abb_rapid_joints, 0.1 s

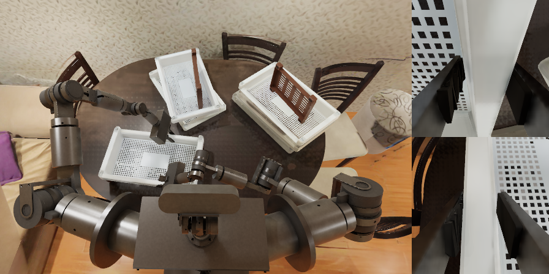R joints 138 -107 -146 -66 33 70 -4, 220 234 130, 10 66 -74, 99 -14 1, 26. L joints -23 69 79 -94 10 -22 86, 491 196 100, -5 -37 -93, 99 -12 0, 31. Camera -126 -25 1325, 45 2 -89, 2 -100 -2
T_ROB_R: MoveAbsJ [138.3,-106.9,-146.4,-65.8,33.5,70.3,-4.3], vmax, fine, tool0;
T_ROB_R: g_MoveTo 26.2;
T_ROB_L: MoveAbsJ [-23.4,68.7,79.0,-93.8,9.8,-22.0,85.6], vmax, fine, tool0;
T_ROB_L: g_MoveTo 30.5;

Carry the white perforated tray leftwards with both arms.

T_ROB_R: MoveAbsJ [138.0,-106.7,-146.6,-65.3,33.7,69.5,-4.7], vmax, fine, tool0;
T_ROB_R: g_MoveTo 0.0;
T_ROB_L: MoveAbsJ [-22.8,68.5,78.9,-93.4,10.0,-21.9,86.0], vmax, fine, tool0;
T_ROB_L: g_MoveTo 0.0;
